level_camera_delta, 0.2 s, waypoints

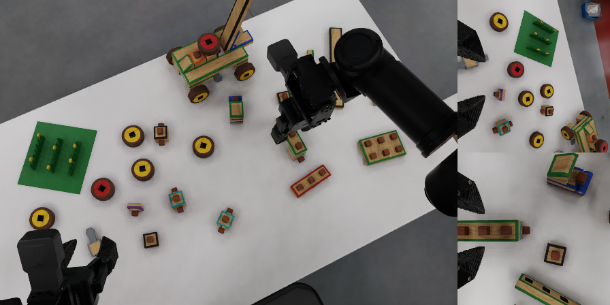R 146 943 350, 0 100 0, 90 0 43, 47. L -248 801 92, -6 79 61, 100 0 10, 48. Camera 1004, 0 95 31, 100 0 0

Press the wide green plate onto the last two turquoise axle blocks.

R500479503501499500501 L499500500499500500499
